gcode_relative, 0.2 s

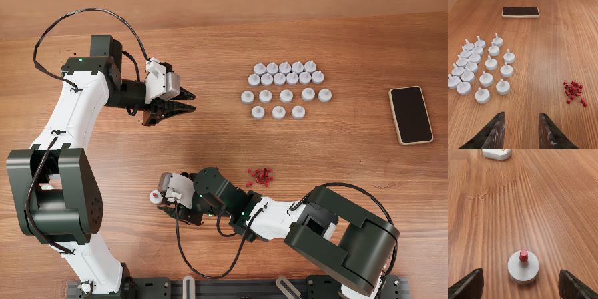R 210 160 57, 21 85 -48, 97 -24 -1, 55. L 377 97 190, 4 -90 -43, -100 -3 -1, 26. Camera 27 9 911, 32 2 -95, -1 -100 -3

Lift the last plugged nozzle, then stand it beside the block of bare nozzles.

T1 G91 G1 X0.1 Y0.1 Z-2.6 A0.0 B0.0 C0.0 S55.9
T2 G91 G1 X0.0 Y0.0 Z0.0 A0.1 B0.0 C-0.2 S26.1
